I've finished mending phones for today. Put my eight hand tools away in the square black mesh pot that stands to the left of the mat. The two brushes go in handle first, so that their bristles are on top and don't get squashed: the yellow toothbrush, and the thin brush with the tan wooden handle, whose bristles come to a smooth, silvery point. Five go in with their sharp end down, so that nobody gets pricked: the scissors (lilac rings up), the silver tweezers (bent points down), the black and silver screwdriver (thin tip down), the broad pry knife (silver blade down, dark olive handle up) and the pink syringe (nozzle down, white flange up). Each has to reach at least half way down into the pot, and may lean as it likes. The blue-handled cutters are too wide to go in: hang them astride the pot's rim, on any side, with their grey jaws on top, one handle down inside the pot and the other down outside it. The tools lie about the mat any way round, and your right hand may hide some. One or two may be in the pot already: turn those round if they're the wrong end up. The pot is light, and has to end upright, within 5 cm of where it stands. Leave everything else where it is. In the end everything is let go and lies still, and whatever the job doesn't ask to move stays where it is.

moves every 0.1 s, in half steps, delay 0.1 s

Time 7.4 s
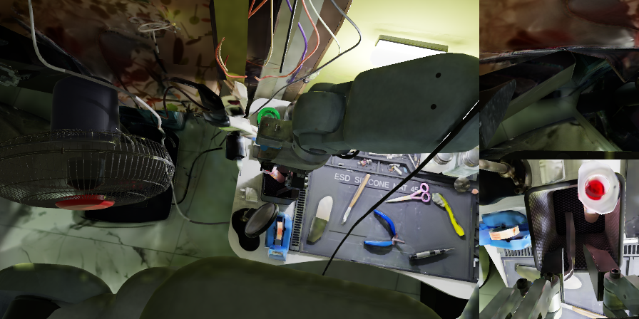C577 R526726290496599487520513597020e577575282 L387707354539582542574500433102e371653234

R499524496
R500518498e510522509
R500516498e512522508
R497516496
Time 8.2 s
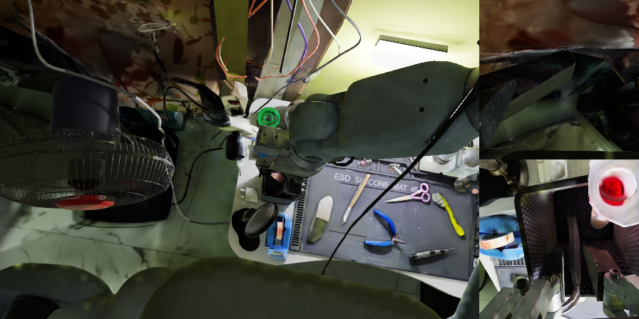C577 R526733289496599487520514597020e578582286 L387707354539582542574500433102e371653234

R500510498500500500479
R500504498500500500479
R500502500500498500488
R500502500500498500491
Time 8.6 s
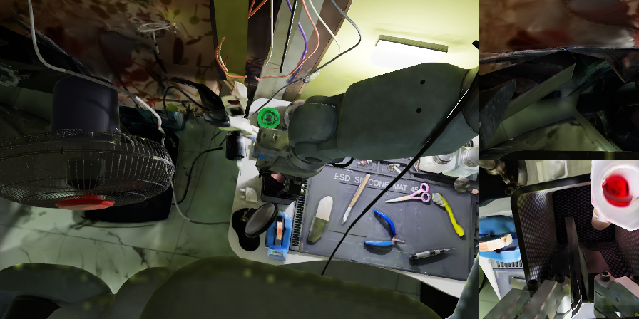C577 R526734289496599487520514597010e578583286 L387707354539582542574500433102e371653234

R500502500500500500491
R500502500500500500491
hold
R500486500
R500472500
R500444500
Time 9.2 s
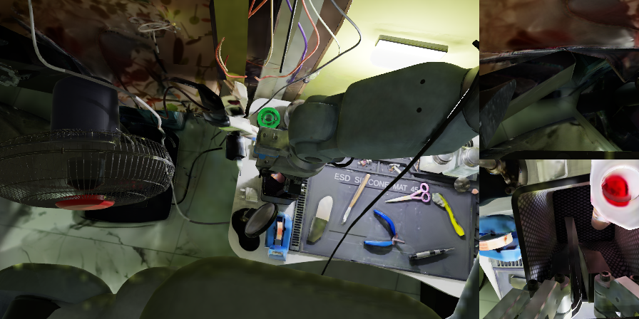C577 R526733289496599487519514597010e578581286 L387707354539582542574500433102e371653234

R500426500
R498412500
R498406500
R498408500
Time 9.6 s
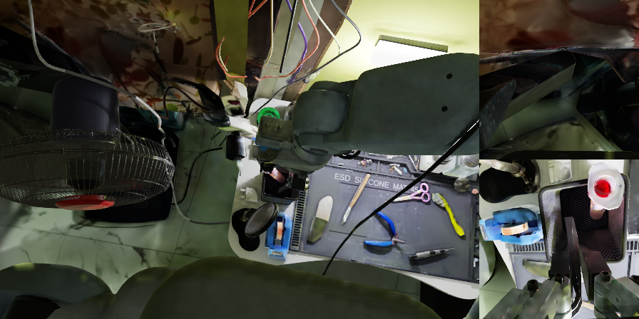C577 R526718289496599487519514597010e579571279 L387707354539582542574500433102e371653234

R500414502e490426441
R500448500e486450462
R503482504
R501500496
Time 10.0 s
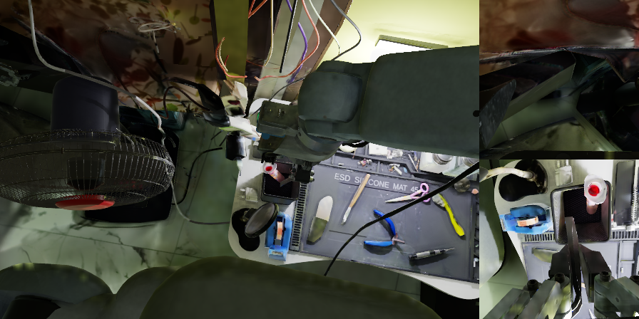C577 R526705289495599487519513597010e579560270 L387707354539582542574500433102e371653234

hold
hold
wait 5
R520498497507506505491
R539498493514510510491
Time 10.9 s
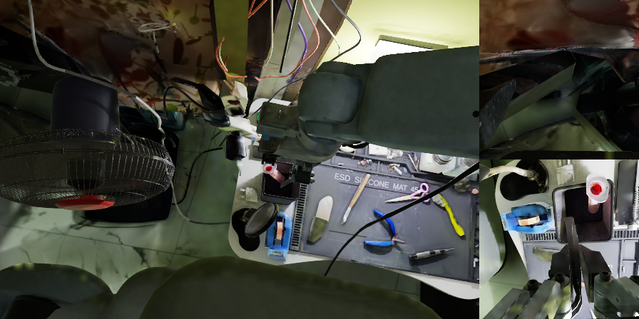C577 R527705289495599488520513597010e580559269 L387707354539582542574500433102e371653234

R560502486518514513491
R568508481519512515491e568484436
R557508478512510512491e544484446
R560512482512508510491
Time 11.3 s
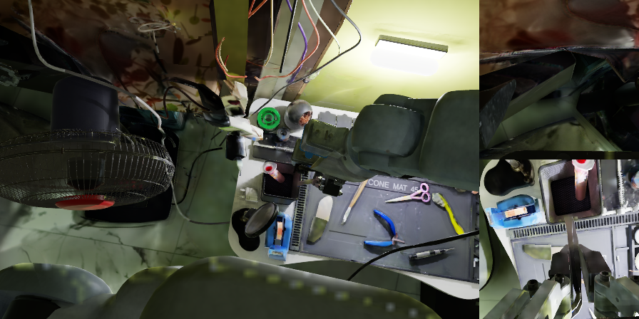C577 R537706287485599501527503596010e594558259 L387707354539582542574500433102e371653234

R565516487514508512491
R572518480513510514491
R546512486508506511491
R545514488508506511491
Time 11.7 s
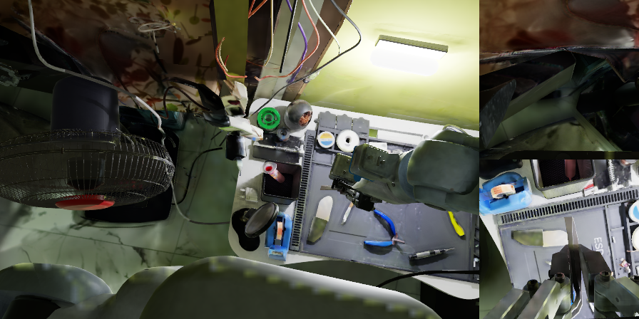C577 R550709285477597511531497595010e606559248 L387707354539582542574500433102e371653234

R555518491513506514491
R570524484513510516491e578540418
R547516488508508511491e553530440
R545518490508506511491
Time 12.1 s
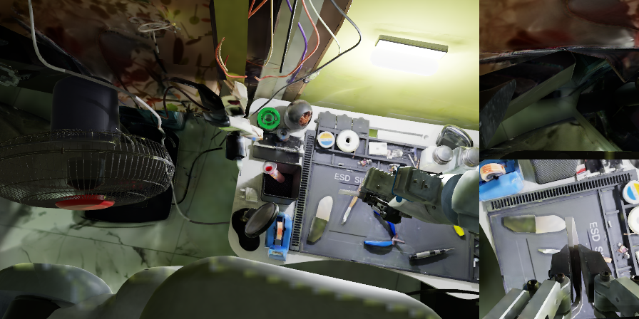C577 R560712282469593519534492594010e618564236 L387707354539582542574500433102e371653234

R558522492513504514491
R573532488511508518491
R552522493506506511491
R554524495508504513491
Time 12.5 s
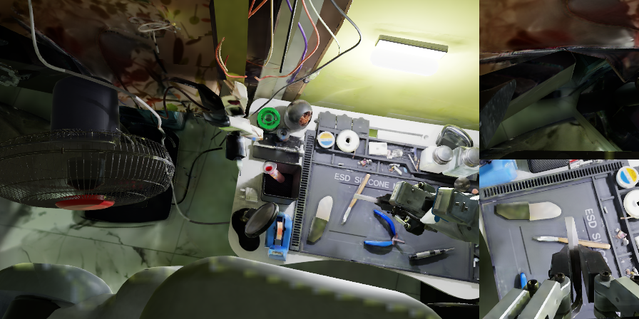C577 R570717280460588526538490592010e626571226 L387707354539582542574500433102e371653234

R556526495513502520491e540552447
R561532490509506517491e538554451
R560532494510506521491
R558534494513504526491
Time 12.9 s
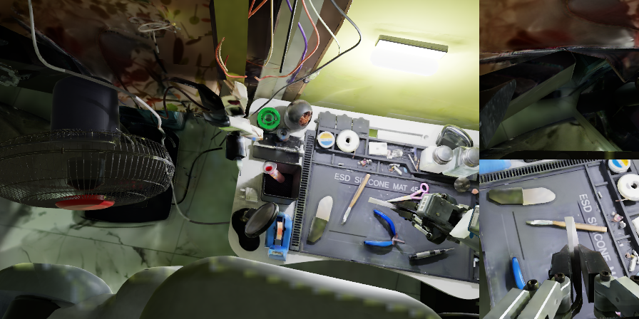C577 R578721278449580533540488591010e632580217 L387707354539582542574500433102e371653234

R565544489511504529491
R558540492511504531491
R550536498511504531491e526636400
R544534499509504529491e507670363
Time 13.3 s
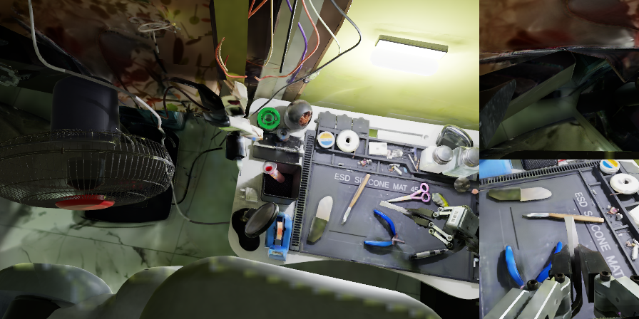C577 R587727276433563538543491590010e638600206 L387707354539582542574500433102e371653234

R539526506509504531491
R533522515512504533491
R532522511509504531491e438696419
R528522510505504532491e433680452
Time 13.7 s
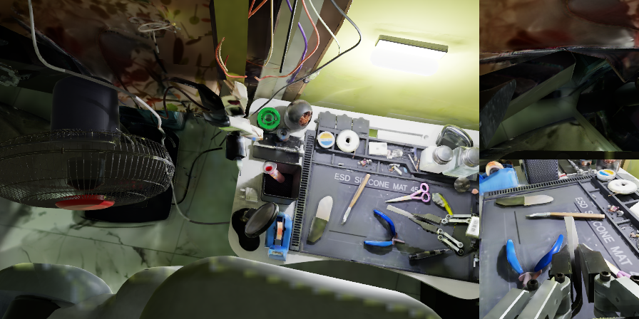C577 R591732274420544540543497590010e636632186 L387707354539582542574500433102e371653234

R530518511505508517491
R528522511
R514522502
R506526497
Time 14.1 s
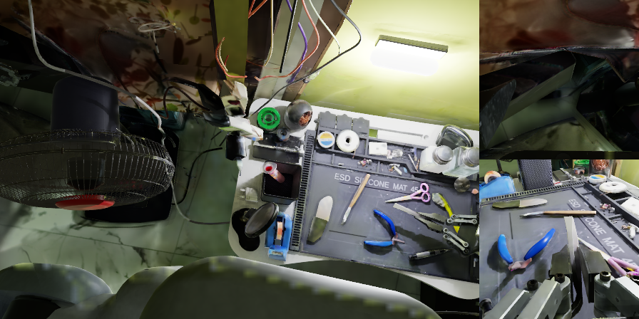C577 R595736275416534543546500589010e629653181 L387707354539582542574500433102e371653234

R506526497
R504524499
R502516500
R500514500
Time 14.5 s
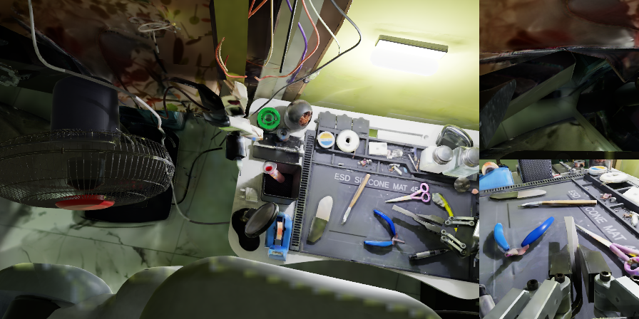C577 R596740275417534543546500589010e627657182 L387707354539582542574500433102e371653234

R500516500
R498518500
R500512500
R500510498
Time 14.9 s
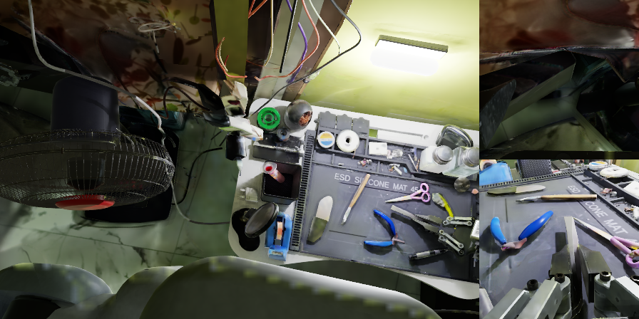C577 R596742275417534543546500589010e626659183 L387707354539582542574500433102e371653234

R500510498
R498510498500500502516
R498506500500500502516
R500504500500500500513
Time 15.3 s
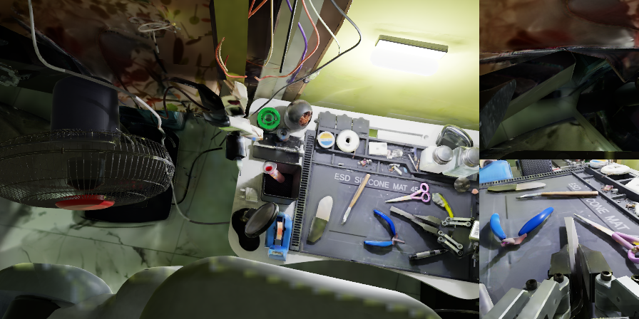C577 R596743275416534543545500589016e626660183 L387707354539582542574500433102e371653234

R500502500
hold
hold
R504490497
R510480496
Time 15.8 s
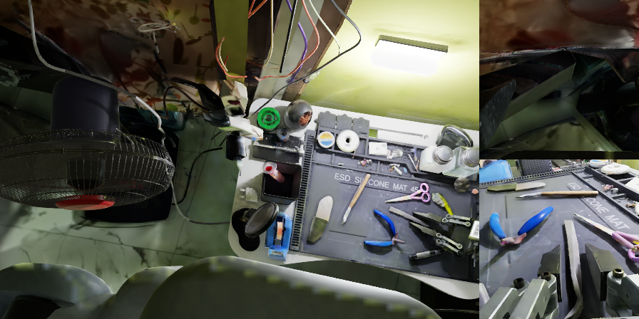C577 R596743275416534543545500589024e626659183 L387707354539582542574500433102e371653234

R519462493
R522450488
R518462501491500485505
R513478516483500472505
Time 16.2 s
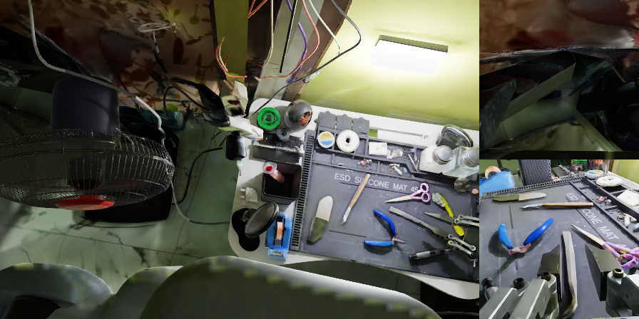C577 R600737274417536543546500589024e629652182 L387707354539582542574500433102e371653234

R502474526485498468500
R494476525484496466500
R488480522482496466500e527400528
R484478523483496468500e525386551
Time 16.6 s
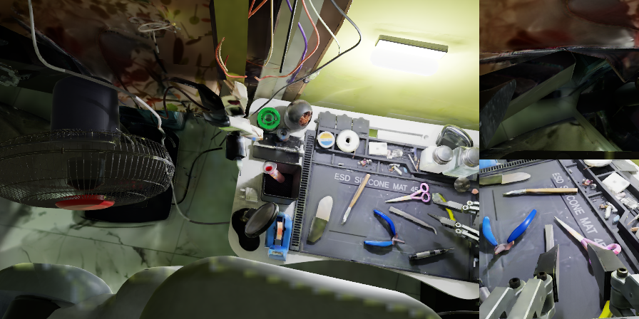C577 R603733279429560538547500588028e636630185 L387707354539582542574500433102e371653234

R479480522483496468500
R477484518480496467500e511372587
R469490509478496467500e500418559
R467488512483498468500
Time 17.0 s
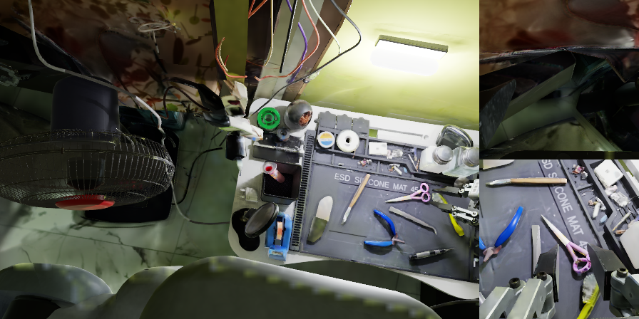C577 R602730285447580528547500588028e640606200 L387707354539582542574500433102e371653234

R466484518485496468500
R463490510483496468500
R458494505483496468500
R459498499482496466500
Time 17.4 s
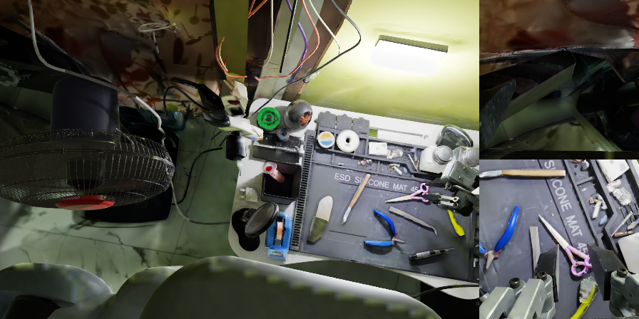C577 R598728288468593518547500588028e638595211 L387707354539582542574500433102e371653234

R460504492482498466500
R463508488483498468500
R468510481481496469500
R477510482482496466500e442464625
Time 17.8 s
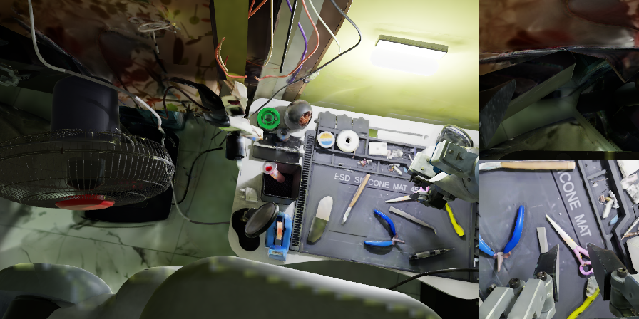C577 R592729287491600505547499588028e632587231 L387707354539582542574500433102e371653234

R481510481482496466500e423460635
R488512478482496466500
R492508487489498482500
R496508488489496482500e415472583
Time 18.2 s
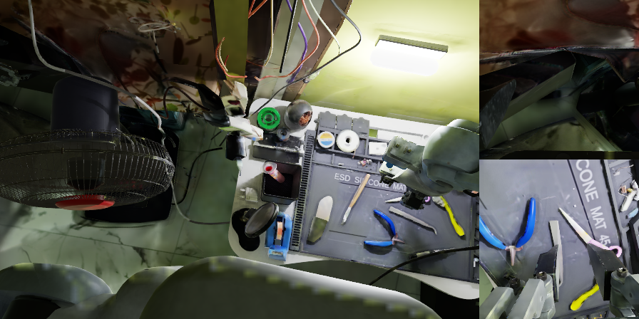C577 R589730283513599494546499589028e617580256 L387707354539582542574500433102e371653234

R500508486488500480500e394472591
R501508492490496477500
R505506493494500487500
R499506494494500489500e428492544
